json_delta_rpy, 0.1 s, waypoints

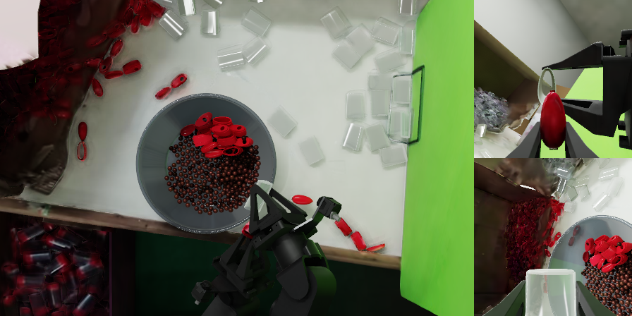R 561 -65 281, 82 38 -42, -11 -61 -78, 37. L 489 -46 235, 81 -21 54, -53 -63 56, 18. Camera 563 -22 1298, 6 0 -100, -2 -100 0

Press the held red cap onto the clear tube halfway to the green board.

{"right": {"position": {"x": -2.0, "y": 1.1, "z": 2.0}, "rotation": {"roll": -0.4, "pitch": -0.7, "yaw": 0.3}, "grip": 0.31}, "left": {"position": {"x": 2.0, "y": -1.3, "z": -2.0}, "rotation": {"roll": 0.4, "pitch": 0.7, "yaw": 0.1}, "grip": 0.11}}
